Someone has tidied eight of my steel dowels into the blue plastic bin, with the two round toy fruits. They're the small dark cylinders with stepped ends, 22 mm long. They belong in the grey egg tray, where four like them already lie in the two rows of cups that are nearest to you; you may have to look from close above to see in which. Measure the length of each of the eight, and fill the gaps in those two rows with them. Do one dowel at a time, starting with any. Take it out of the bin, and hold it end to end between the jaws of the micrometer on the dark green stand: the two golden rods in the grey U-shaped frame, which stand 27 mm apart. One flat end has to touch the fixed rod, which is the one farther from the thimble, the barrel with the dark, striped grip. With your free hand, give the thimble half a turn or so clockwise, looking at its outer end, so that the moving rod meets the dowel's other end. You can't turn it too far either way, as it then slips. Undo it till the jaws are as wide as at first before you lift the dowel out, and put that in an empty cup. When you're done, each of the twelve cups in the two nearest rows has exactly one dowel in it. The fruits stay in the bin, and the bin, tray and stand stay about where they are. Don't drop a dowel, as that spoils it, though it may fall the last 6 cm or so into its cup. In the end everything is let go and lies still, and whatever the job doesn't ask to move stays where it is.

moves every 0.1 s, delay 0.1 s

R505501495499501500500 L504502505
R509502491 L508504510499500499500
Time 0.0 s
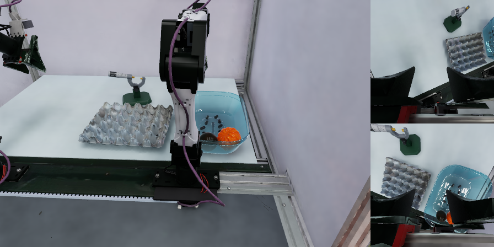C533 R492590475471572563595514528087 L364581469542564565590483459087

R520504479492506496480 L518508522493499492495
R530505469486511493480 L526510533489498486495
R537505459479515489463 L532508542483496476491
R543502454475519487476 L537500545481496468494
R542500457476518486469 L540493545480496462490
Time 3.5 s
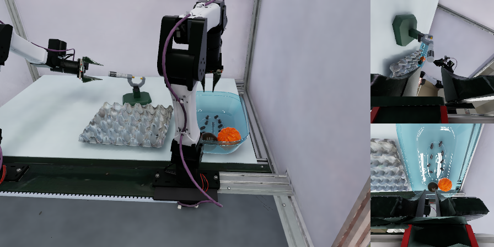C533 R515594451502595530600500493024 L407600512594525525517406531054

hold
R503503505 L503502500
R505507511501501500500 L507503500
R512516526503508499500 L515505501
R519525541505515498500 L522507502500500499500
R526537555507524497500 L523509505
R531545562509531497500 L521508508
R530554559510534496500 L515506510501497501500
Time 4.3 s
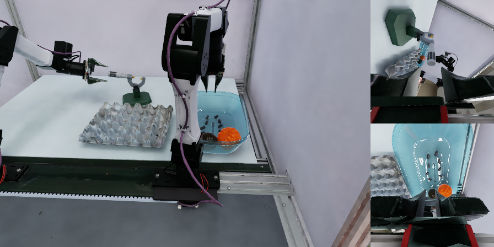C533 R520602464508594533597499477024 L414602510595524521516406531054

R528559554511535496500 L510503511502496501500
R522558543510528496500 L507502510502496501500
R519555535509521496500 L505503509501496501500
R514544525507513496500 L504504508501496501500
R510536518506507497500 L503504508501496501500
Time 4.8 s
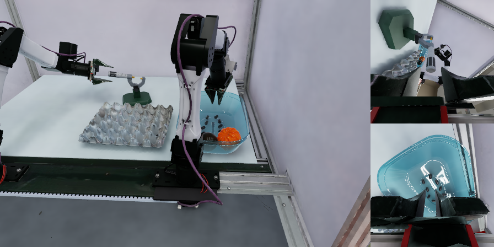C533 R527623477521592534586499448024 L417602512595523522516406531054

R507526512504504497500 L502503507501496502500
R505520508503502498500 L501503506501497502500
R503517505502502498500 L500503506500497502500
R502516502 L500503505500497502500
R501515499 L500505505500497502460
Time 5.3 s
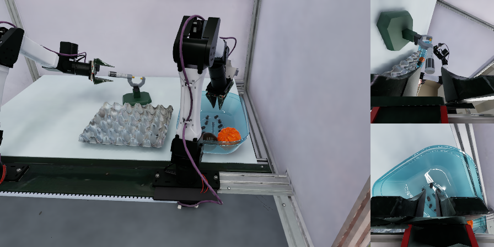C533 R529627480524590537584500446024 L418602513595523523515406530054

R501513499 L500506504499497502460
R501512498 L500505502499498501460
R501512498 L500502501500499501476
R500512497 L501501501500499500476
R500511497 L501501500500499500476
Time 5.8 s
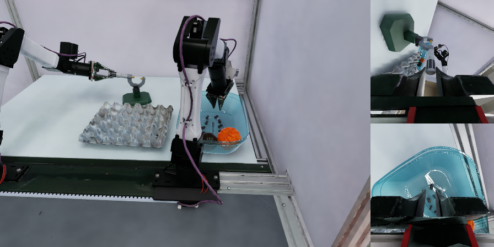C533 R529629481524589538584500445024 L418602513594524524516406531024

R500507498
hold
hold
hold
hold
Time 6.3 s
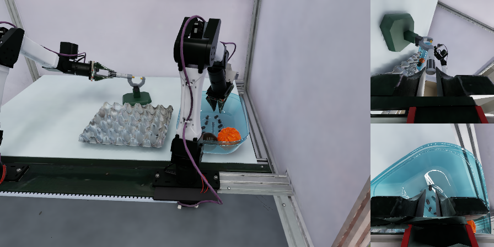C533 R529631480525590537583499445024 L418602513594524524516406531024

hold
hold
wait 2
R499502499
R498504499
R498508499
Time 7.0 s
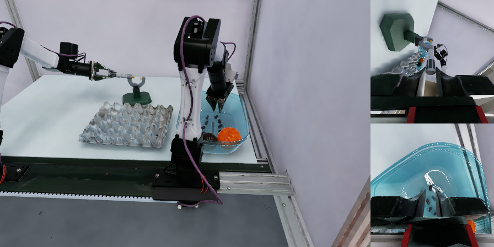C533 R529631480525590536584499445024 L418602513594523524515406532024

R499511500
R500512501
R501513502
R501510502
R501508503
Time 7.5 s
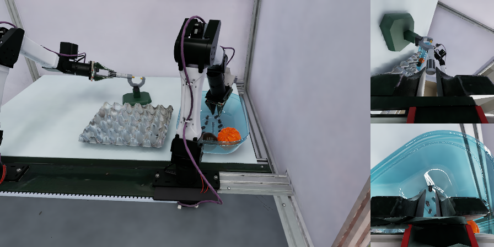C533 R528636479524590536584499445024 L418602513594523524515406532024

R501505503
R501505503
R501504502
R501504501
R501503501
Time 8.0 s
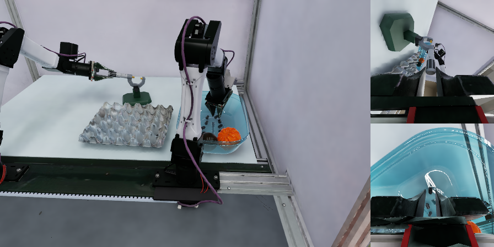C533 R529637480525590536584499445024 L418602513594523524515406532024

R501502501
hold
hold
R500501500499500500476
R500501500499500500476
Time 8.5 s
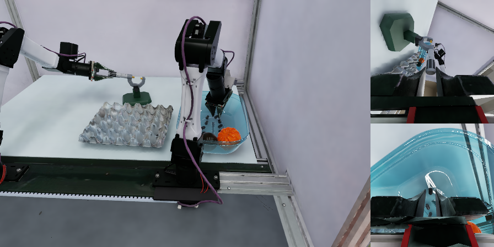C533 R529637480525590537584499445014 L418602513594523524515406532024

R500500500500500500486
R500500500500500500489
R500500500500500500489
R500500500500500500489
hold
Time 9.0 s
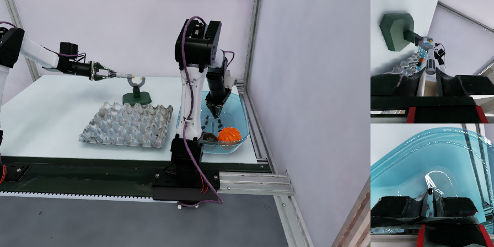C533 R529637480525590536584499445011 L418602513594523524515406532024

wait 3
R500493500
R500485500
R496466502
R493446503500501501490
R478431512504506505490
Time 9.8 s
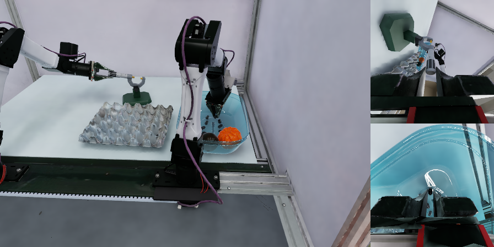C533 R528634480524591534584499445012 L418602513594523524515406532024

R463424517508511508490
R444434518510518514490
R432447518511523518490
R426462519511528521490
R425468522512530523490
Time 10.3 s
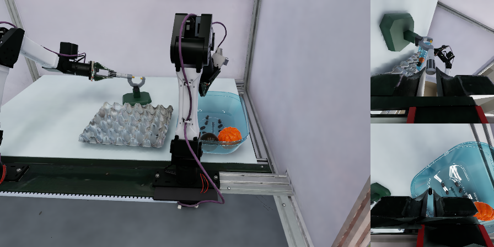C533 R508615491518589541573515434012 L418602513594523524515406531024

R426469527513532523490
R428469531514533523490
R429472533514533523490
R431477534513534523490
R431480536512532521490
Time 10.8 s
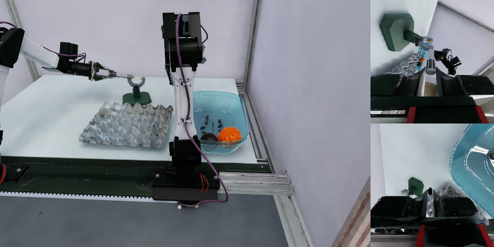C533 R478608501510587548542540419012 L418602513594523524515406531024

R432479540513531520490
R438483540512525515490
R445488537509519511490
R460494531507513506490
R472498525505509503490
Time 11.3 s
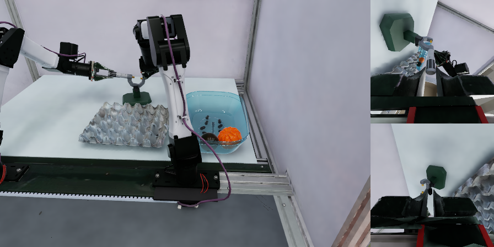C533 R451607514507584554515553417012 L418602513594523524515406531024

R485501516503507501490
R491499512502505500490
R495496509502504500490
R497494507502502500490
R498493504
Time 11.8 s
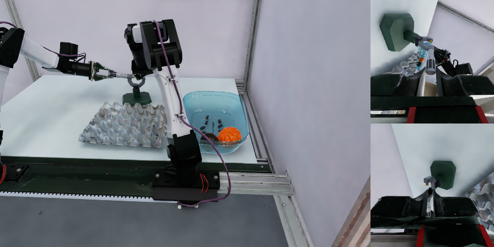C533 R445611518509583554510554416012 L418602513594523524515406531024

R499492504
R499491503
R500490503
R500490502
R501490502
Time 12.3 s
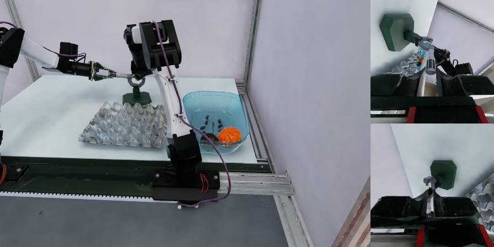C533 R445611518509583554510553416012 L418602513594523524515406531024

R501490502
R501492502
R501495500
R501498499
hold
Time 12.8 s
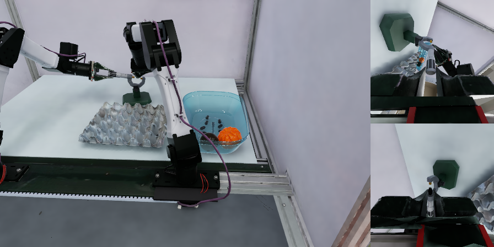C533 R445609519510582556510555417012 L418602513594523524515406531024

hold
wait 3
R499501502
R499504504
R498505505500500499490
R498507507
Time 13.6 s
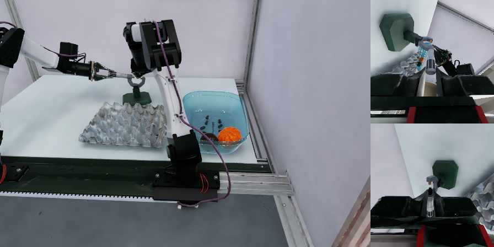C533 R445609519510583556510555417012 L418602513594523524515406531024

R498508506
R499509504
R500507502
R500505502
R500504502
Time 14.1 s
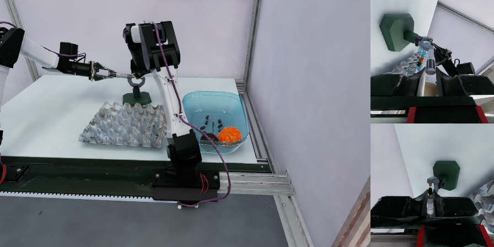C533 R444610521511583555510554417012 L418602513594523524515406531024

R500504502
R499504502
R500504502
R500503502
R500502502
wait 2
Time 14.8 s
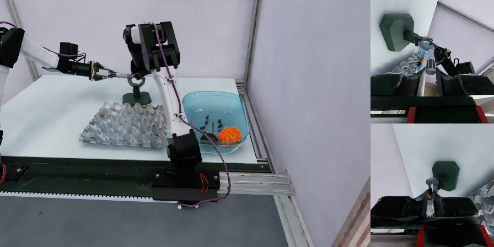C533 R444611521511583555510554416012 L418602513594523524515406531024

hold
hold
hold
hold
hold
hold
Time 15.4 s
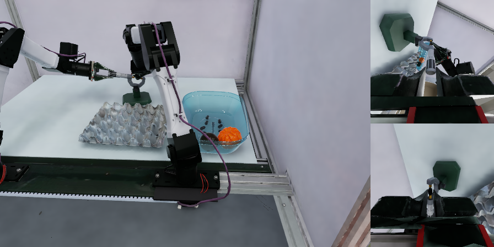C533 R444611521511582556510555417012 L418602513594523524515406531024

R502501500
R503501500500501499490
R504501500500502498490
R506501501500502498490
R506501501 L500501500514503504490
R505501500 L500501500527507507490
R504501500 L500501500549512513490
R503501500 L500501500565516517490
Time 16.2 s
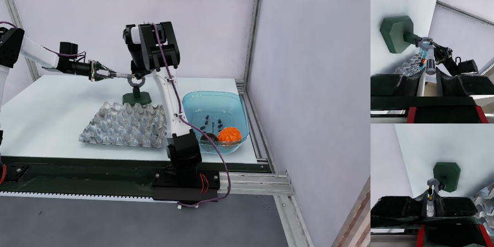C533 R445611521512582556510555417012 L418603513595522524519403515024

R503501500 L500501500576519520490
R503501499 L500500500582520522490
R502501499 L501499500585521523490
R502501499 L501499500586521523490
R502501499 L501498500587521523490
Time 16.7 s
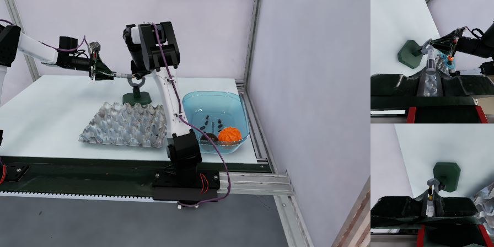C533 R445611521512582556510555417012 L418604512595521522531434431024

R502501499 L501497499589521523490
L501497499588521523490
L501497499586522522490
L501497499580521521490
L501496499575520520490
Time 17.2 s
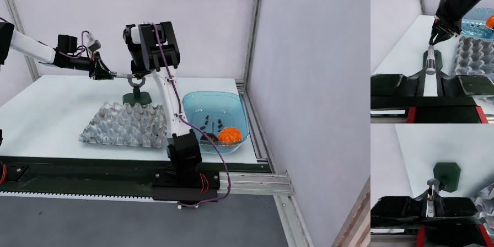C533 R445611522513582556510555417012 L417606512595523523516528405024

L501496498567519518490
L501497498561517516490
L501497497555516515490
L501498497551515514490
R499501498 L501498496547514513490
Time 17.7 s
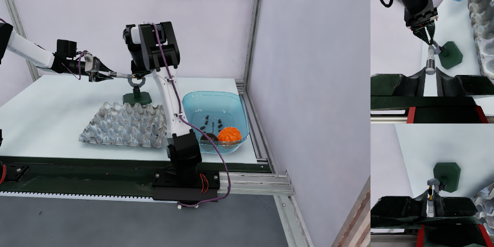C533 R445611522513582556510555417012 L417606514594525522490585448024

R498501498 L501499496545513512490
R496501497 L501499496542512511490
R495501497 L501499496539512510490
R496501497 L501500496527509508490
R498501498 L501500496517507505490
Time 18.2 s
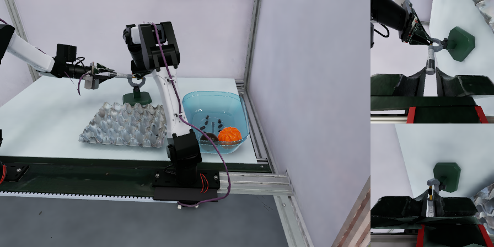C533 R445611522513582556510555417012 L417606515593526524475597494024

R498501498 L501501496509505502490
R498501498 L500501496505505501490
R498501498 L500501496503504500490
R499501498 L501501496501504500490
R498501498 L501501496500504500490
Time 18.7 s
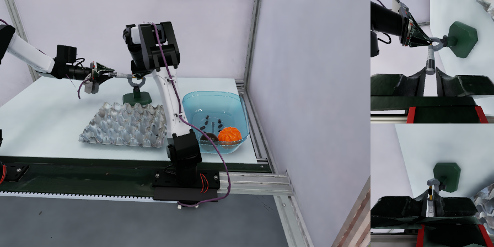C533 R445611522513582556510555417012 L417606515593527525472596502024

R498501498 L501501496499504500490
R498501498 L500501496499503499490
R499501498 L501501496498503499490
R499501498 L501501496497503499490
R499501498 L501501496497503499490
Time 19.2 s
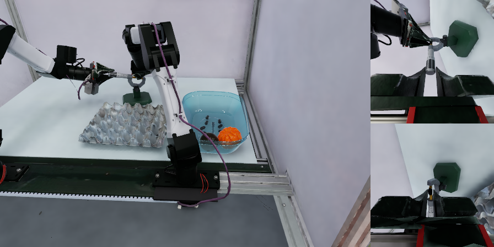C533 R445611521514582556510555417012 L417606515593527525471596505024

R499501498 L501501496497503499490
R498501498499498501490 L501501496483499495490
R497500498 L501501496470495492490
R497500498 L501501496448489487490
R497500498 L501500496432484483490
R497500499 L500500496420481481490
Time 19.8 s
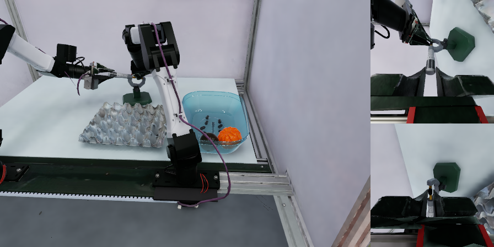C533 R445612521514582555510554417012 L417606514594525521481594472024

R497499501 L500500497415478480490
R497498502 L501499497412477480490
R498498502 L501498497411477480490
R498498502 L501498498410476479490
R498498502 L501497497410476479490
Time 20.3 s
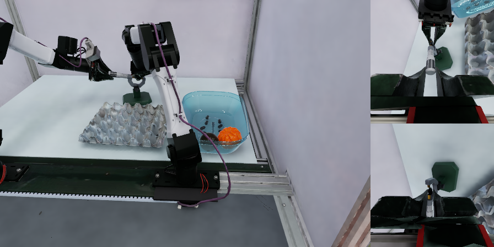C533 R445612520513583555510554416012 L417606513595524520512531406024

R499498503 L501496497409475479490
R499498503 L501496498408475479490
R500498503 L501496499407475479490
R500498503 L502496499407475479490
R500498503 L502497500407475479490
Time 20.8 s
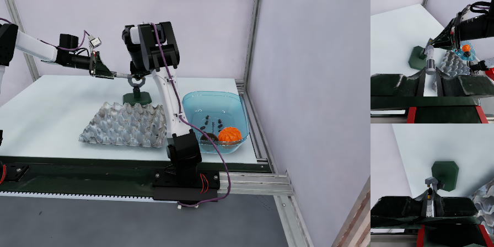C533 R444612520512583555511554416012 L418604512595523521531436429024

R501498502 L502497500406475479490
R501498502 L501497501415477481490
R501499501 L501498502424479483490
R501499500 L500499502446484488490
R501498499 L500500503467489493490
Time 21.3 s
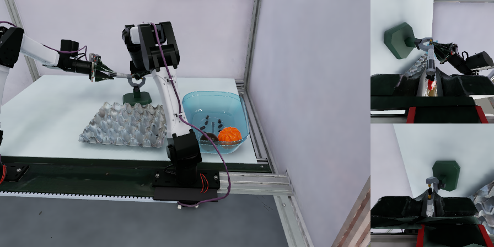C533 R444612521512582555511554417012 L418603513595523522520403515024

R503493496 L499500503482493497490
R505489493 L499501503491495499490
R509478481 L499501503495496500490
R512467468500499499490 L499501503497496500490
R509461444498493495490 L499501503498496500490
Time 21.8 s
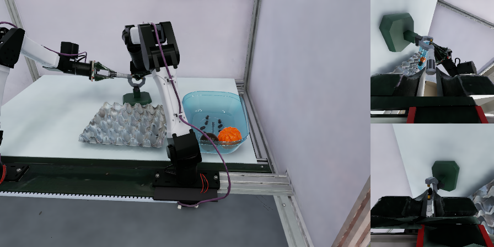C533 R445612518512583554511553416012 L418603513595523522516406530024

R503456426496486491490 L499501503500497501490
R493467413492479486490 L499501503501497501490
R486483407488474481490 L499501503502498502490
R487498407486473477490 L500501502502498502490
R492507407484473474490 L500501502502498502490
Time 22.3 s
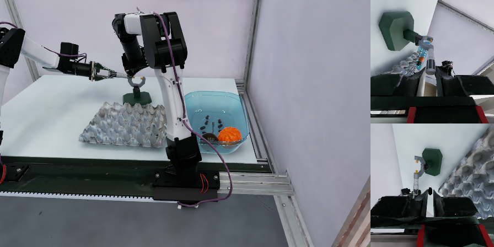C533 R439599491507585552537546419012 L418602513595523523515407532024

R496506407485473473490 L499501502502498502490
R498502408486473473490 L499501502502498502490
R500499409487473473490
R502498410487474473490
R506498419489479476490
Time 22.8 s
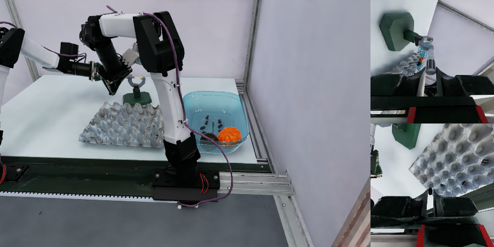C533 R429602457512591541575519436012 L418603513594523523515406531024

R508496429492484479490
R511493447496491485490
R512492461499496489490
R513492475501500492490
R513491484502502494490
